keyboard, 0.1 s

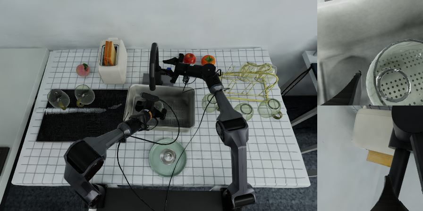R 9 736 553, -87 30 40, -33 27 -91, 38. L -44 855 394, 22 75 62, 94 1 -35, 99. Camera 937, -2 91 42, 100 2 0

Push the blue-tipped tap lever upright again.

R> d3 r2 w3 e1 x1
